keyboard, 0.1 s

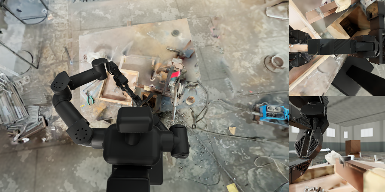R -131 1048 396, -66 0 75, 0 100 0, 74. L -136 1068 397, 27 91 -32, -76 0 -65, 18. Camera 1254, 1 95 30, 100 -1 0

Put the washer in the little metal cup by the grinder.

L> x18
